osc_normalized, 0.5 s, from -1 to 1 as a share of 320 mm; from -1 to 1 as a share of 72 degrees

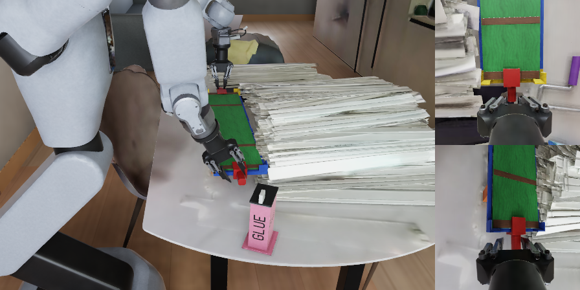R 412 -101 54, 45 23 -86, 89 1 46, 41. L 419 511 56, 0 -1 -100, -100 -2 0, 20. Camera 300 -928 604, 7 87 -48, 100 -7 1

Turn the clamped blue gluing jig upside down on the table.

[-0.002, -0.001, 0.000, 0.251, 0.318, 0.075, 0.06, 0.000, 0.000, 0.000, 0.000, 0.000, 0.000, 0.87]
